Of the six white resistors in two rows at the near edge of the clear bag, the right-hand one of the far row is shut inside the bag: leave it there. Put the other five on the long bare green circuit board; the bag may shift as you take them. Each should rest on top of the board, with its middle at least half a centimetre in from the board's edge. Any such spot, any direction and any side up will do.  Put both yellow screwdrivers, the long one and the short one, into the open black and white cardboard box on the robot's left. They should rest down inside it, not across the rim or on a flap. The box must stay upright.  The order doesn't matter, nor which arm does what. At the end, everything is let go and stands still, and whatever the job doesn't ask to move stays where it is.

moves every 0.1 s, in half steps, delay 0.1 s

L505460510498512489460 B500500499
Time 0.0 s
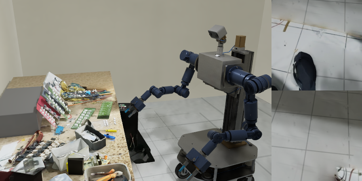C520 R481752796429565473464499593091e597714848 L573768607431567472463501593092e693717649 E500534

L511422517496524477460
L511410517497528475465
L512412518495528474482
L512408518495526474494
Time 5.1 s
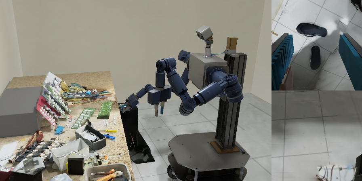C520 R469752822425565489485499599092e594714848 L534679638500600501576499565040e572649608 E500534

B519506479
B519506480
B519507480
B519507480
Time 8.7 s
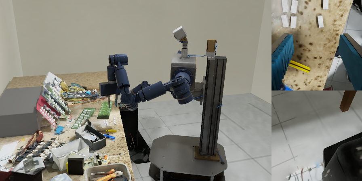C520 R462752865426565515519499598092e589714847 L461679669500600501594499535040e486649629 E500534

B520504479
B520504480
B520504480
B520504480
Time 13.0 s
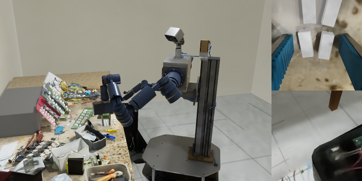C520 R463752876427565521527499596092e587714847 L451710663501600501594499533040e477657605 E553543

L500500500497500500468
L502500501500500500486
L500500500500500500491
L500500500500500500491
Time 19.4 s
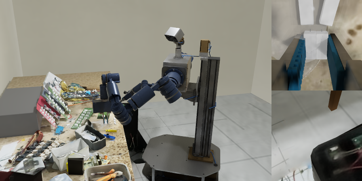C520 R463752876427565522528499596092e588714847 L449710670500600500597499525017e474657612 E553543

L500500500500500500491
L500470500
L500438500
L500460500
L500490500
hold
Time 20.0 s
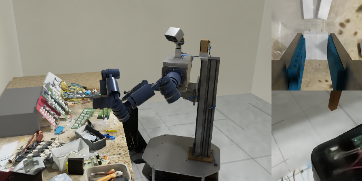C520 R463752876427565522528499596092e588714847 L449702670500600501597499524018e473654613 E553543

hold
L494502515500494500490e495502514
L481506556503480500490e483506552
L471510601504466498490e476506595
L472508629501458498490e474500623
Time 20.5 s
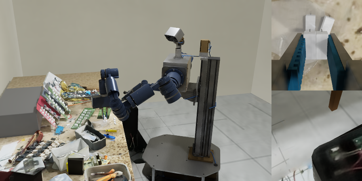C520 R463752876427565521527499596092e587714847 L447704678501600501593498536018e471654620 E553543

L480504635498460499490e482492632
L490500613497468500490e493488612
L497498573498480503490e498490572
L500498530500494503490e501496526
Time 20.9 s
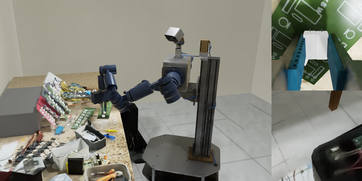C520 R463752876427565522527499596092e588714847 L443705703501600501580499560018e468653644 E553543

L499498504
hold
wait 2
L500508500
L500518500
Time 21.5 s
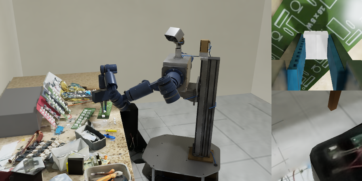C520 R464752877427565522528499596092e588714847 L443705706501600501579499561018e468653647 E553543

L500512500e508528516
L500510500e508530519
L502516501
L500514500
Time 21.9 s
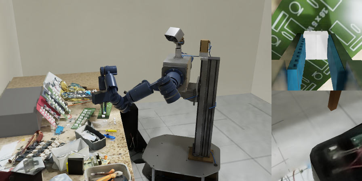C520 R464752877427565522528499596092e588714847 L443708706500600501579499561018e469658649 E553543

L500506500498500499517
L500502500498500499517e503506510
L499500502500500500505
hold
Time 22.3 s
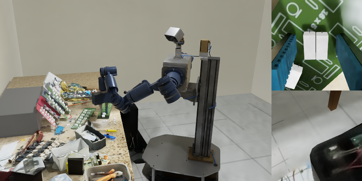C520 R464752877427565522528499596092e588714847 L443709706501600500579499561034e469659649 E553543

hold
hold
L500474500500484500500
L500448500500468500500
L500464500500482500500
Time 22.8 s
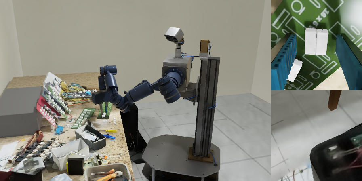C520 R464752877427565522528499596092e588714847 L443705706501600500573499568034e469658650 E553543

L500492500
hold
hold
L500500497500496500500e499500494
L498500486502488501500e498500483
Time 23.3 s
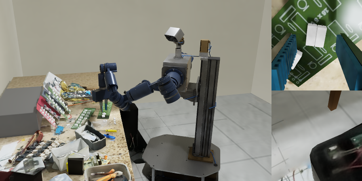C520 R464752877427565522528499596092e588714847 L443702706501600500569499572034e469656650 E553543

L498500473502478501500e497502468
L502502461502466501500e496500455
L503504452502460501500e499500442
L506504445500456500500e499498434
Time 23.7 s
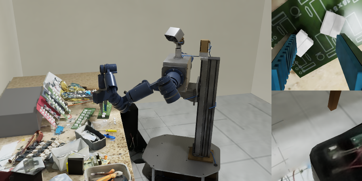C520 R464752877427565522528499596092e588714847 L443703699500600502553499585034e468656643 E553543

L513504440500454500500e502496431
L517504438500454500500e506496429
L522504441500456500500e508492433
L522504447498462499500e510492440
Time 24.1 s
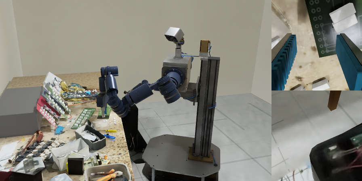C520 R464752877427565522528499596092e588714847 L446703687499600502520498598034e469656629 E553543

L522504454500468497500e509492452
L518502466500476497500e508492463
L510500480498486499500e506494479
L505500494500494500500e500498493
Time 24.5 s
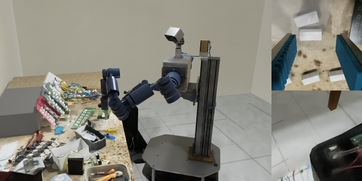C520 R464752877427565522528499596092e588714847 L450704679501600501500499600034e470654619 E553543

hold
hold
hold
hold
L500512497
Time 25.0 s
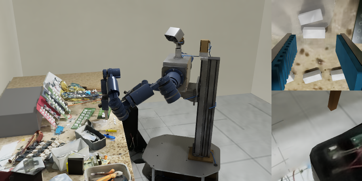C520 R464752877427565522528499596092e588714847 L450704678501600501498499600034e471654618 E553543

L500522497
L502522497
L501520498e504528508
L500518500e504528511
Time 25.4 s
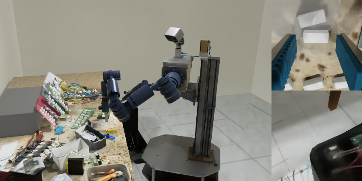C520 R464752877427565522528499596092e588714847 L450707678501600501497499600034e471656617 E553543

L502514501
L500506500497500500475
L500502500497500500475
L500500500500500500490
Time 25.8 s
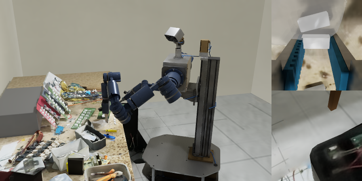C520 R464752877427565522528499596092e588714847 L450710677500600500497500600021e472660619 E553543

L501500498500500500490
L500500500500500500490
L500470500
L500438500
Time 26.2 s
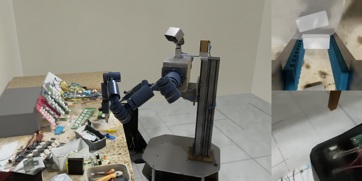C520 R464752877427565522528499596092e588714847 L451709677501600500497500600019e472659619 E553543

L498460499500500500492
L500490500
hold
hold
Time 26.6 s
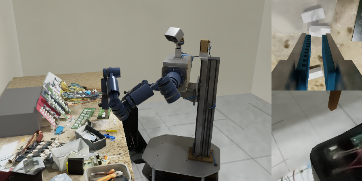C520 R464752877427565522528499596092e588714847 L450702678501600500497500600010e471655620 E553543

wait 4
L499506502500502500524
L500514503500504500524
L500516503500504500507
L500516503502506501500
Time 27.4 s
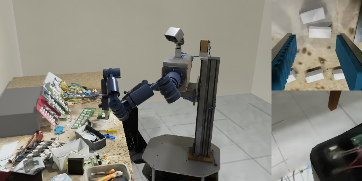C520 R464752877427565522528499596092e588714847 L450704678501600500499500600034e471656620 E553543

L500518503
L500518503500502500500
L499516502
L500516500
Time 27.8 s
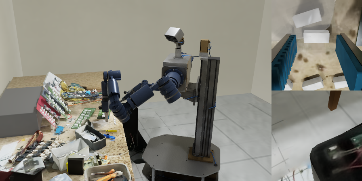C520 R464752877427565522528499596092e588714847 L451707678500600501501499600034e472658620 E553543

L500512500
L500506500500502500475e502514504
L500502500500502500475e502512504
L500502500500500500490
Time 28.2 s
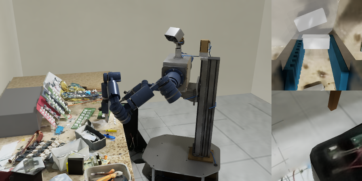C520 R464752877427565522528499596092e588714847 L450710678500600500502500600021e472661620 E553543

L500500500500500500490
L500500500500500500490
L500470500
L500438500
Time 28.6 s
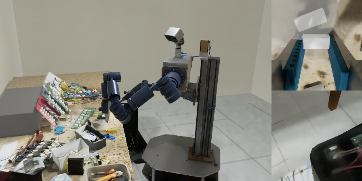C520 R464752877427565522528499596092e588714847 L451709678500600501502499600021e472660620 E553543

L500460500
L500490500
hold
hold
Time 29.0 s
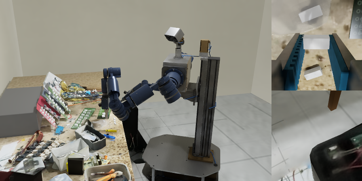C520 R464752877427565522528499596092e588714847 L451702678500600501502499600021e471657622 E553543

hold
L496502512501502498490e497500510
L486504542502508497490e491498536
L478506576504514498490e487496568
L473506602503520500490e486492592
L475506616500524500490e488484609
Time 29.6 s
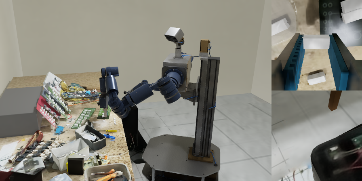C520 R463752876427565522528499596092e588714847 L447704690502600502510498599021e469656631 E553543

L482504617500524500490e495478609
L487500603499524502490e503476600
L491498581498520503490e505478579
L498498549499512504490e505486546
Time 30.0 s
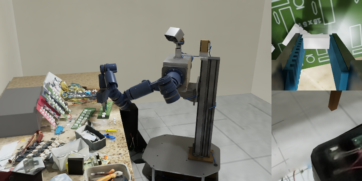C520 R463752876427565522528499596092e588714847 L444705710502600501526498596021e468652651 E553543

L501498518e502496517
hold
hold
hold
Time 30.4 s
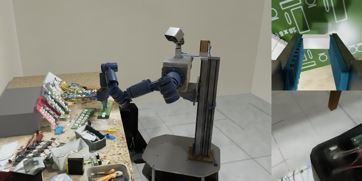C520 R464752876427565522528499596092e588714847 L443705717500600501531499595021e469651657 E553543

hold
L497510500
L497518500
L500520500500500497490
L498520499e511536518
L498512499e513538520
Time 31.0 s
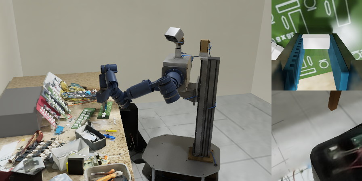C520 R464752876427565522528499596092e588714847 L443708717501600501532499595021e469653658 E553543

L502506501500498500514
L502500501500498500510
hold
hold
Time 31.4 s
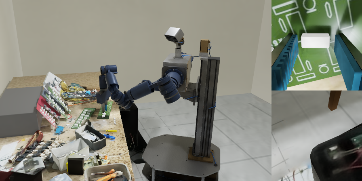C520 R464752876427565522528499596092e588714847 L443709717501600501531499595031e471657660 E553543

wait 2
L500484500
L500468500
L499458502500500500540
L500454500500500500540
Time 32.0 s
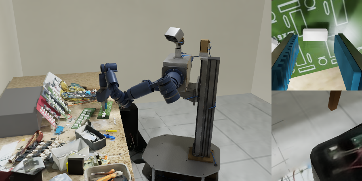C520 R464752876427565522528499596092e588714847 L443705717501600501531499595040e470655660 E553543

L500474500500500500523e502494511
L500494500e504506508
hold
hold
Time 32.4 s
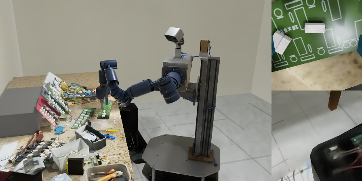C520 R464752876427565522528499596092e588714847 L443700717501600501531499595072e470652662 E553543

hold
L492502491e498500493
L469504464e492498477
L444506428e489494454
L425508396498500499500e487490438
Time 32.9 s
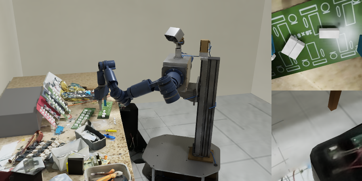C520 R464752877427565522528499596092e588714847 L438701711502600500532499595072e469652658 E553543

L416506369e486484425
L416500349e489482414
L422496337e496478412
L432492334e500476413
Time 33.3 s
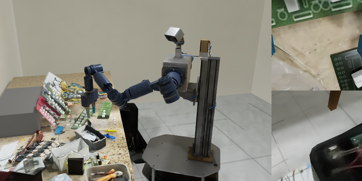C520 R464752877427565522528499596092e588714847 L423702687502600500533499594072e467650643 E553543

L446490345e504476421
L462488364500498503500e509482432
L475488394e509488444
L487494438e507490468
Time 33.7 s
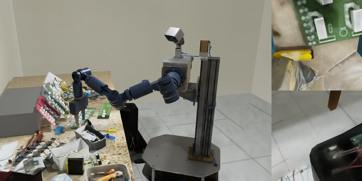C520 R464752877427565522528499596092e588714847 L410700651501600500532500595072e468645626 E553543

L496498479e502498487
L500498497
hold
hold
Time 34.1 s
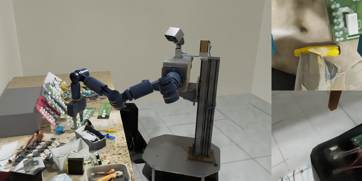C520 R463752876427565522528499596092e588714847 L409699645501600500532500595072e469644622 E553543

hold
L510506497502496501500
L519510494502494501500
L519510492
L519510494500496500500
L522512494500494500500
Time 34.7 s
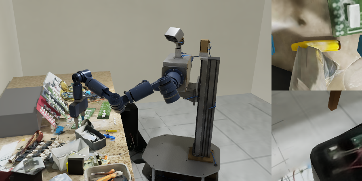C520 R464752876427565522528499596092e588714847 L412701645500600501529499596072e470648618 E553543

L519512494500496500500
L512516497e507528498
L507520498500498500500e506528502
L503522500
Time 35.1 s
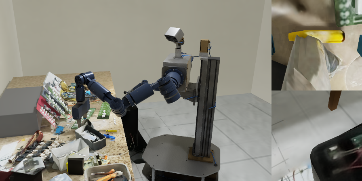C520 R464752876427565522528499596092e588714847 L415704643500600501526499597073e472653616 E553543

L501522498
L500520500
L500518500
L500510500500500500460
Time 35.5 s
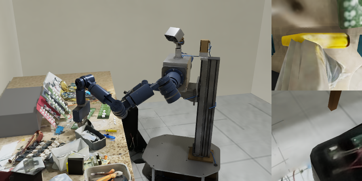C520 R464752876427565522528499596092e588714847 L416708643500600501525499597073e473657616 E553543

L500502500500500500460
L500500500500500500460
L500500500500500500460
L500500500500500500460
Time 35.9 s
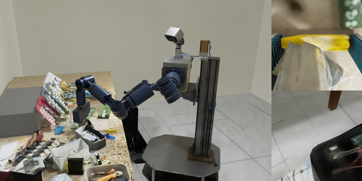C520 R464752876427565522528499596092e588714847 L416709643500600501525499597056e473657616 E553543

L476468505
L451434508
L465410506502496501490
L489398502502494501490
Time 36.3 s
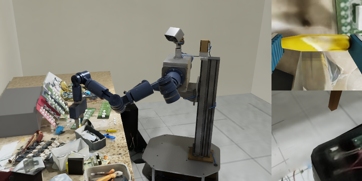C520 R463752876427565522528499596092e588714847 L410700644500600501525499597056e470648620 E553543

L503400490500484500490
L510402480500472500490
L507444488500484500490
L503488500
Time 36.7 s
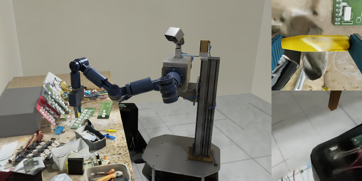C520 R463752876427565522528499596092e588714847 L410681641500600501512499599056e468636624 E553543

Le501496488
Le501494488
hold
hold
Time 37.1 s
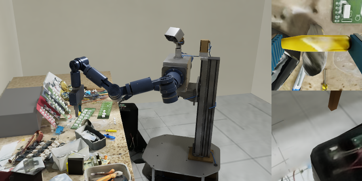C520 R463752876427565522528499596092e588714847 L411680641501600501511499599056e468635625 E553543

hold
hold
L504506491500496500490e502512491
L519518464501482498490e507536470
L539532429502464497490e516562449
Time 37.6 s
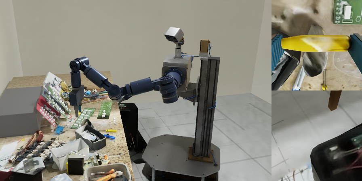C520 R464752876427565522528499596092e588714847 L412680640500600502508498600056e469638623 E553543

L552536404502454497490e527576438
L557530393498452499490e534572435
L556522402494458501490e534556445
L539512434497472500490e524536465
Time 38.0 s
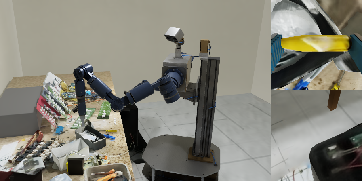C520 R464752877427565522528499596092e588714847 L422686620500600502474498597056e473651612 E553543

L516506475498490499490e510512487
L502500497
hold
hold
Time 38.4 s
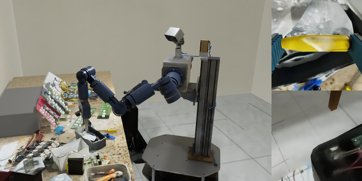C520 R463752876427565522528499596092e588714847 L426687614500600501466499594056e477655607 E553543

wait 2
L500512500
L500524500
L500528500
L500528500e517508470
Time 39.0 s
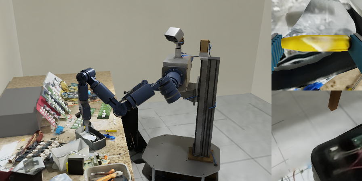C520 R463752876427565522528499596092e588714847 L426691614501600501466500594056e477657607 E553543

L500528500502498501490e519504464
L501526498
L501526498
L501528498
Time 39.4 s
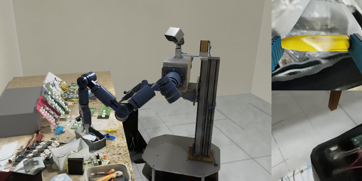C520 R463752876427565522528499596092e588714847 L426697614500600502465499594056e480659602 E553543

L500528500e514502478
L500528500e514498475
L501518498
L500518500
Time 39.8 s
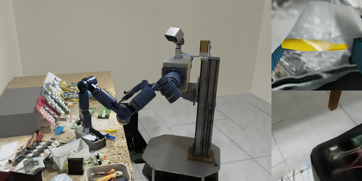C520 R463752876427565522528499596092e588714847 L426702614500600502465498594056e482660599 E553543

L500522500
L500514500500500500514
L500502500500500500514e503494490
L500500500500500500508e503492490
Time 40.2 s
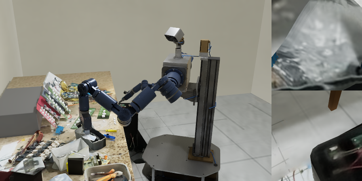C520 R463752876427565522528499596092e588714847 L426705614500600502465499594066e483662599 E553543

hold
hold
hold
L500458500
L500418500
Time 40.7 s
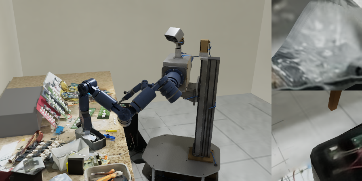C520 R463752876427565522528499596092e588714847 L426704614500600502465498594070e483660598 E553543

L513410512499508502460
L528414523499514502460
L536422532500518500475e499446484
L544428538500520500492e503444480
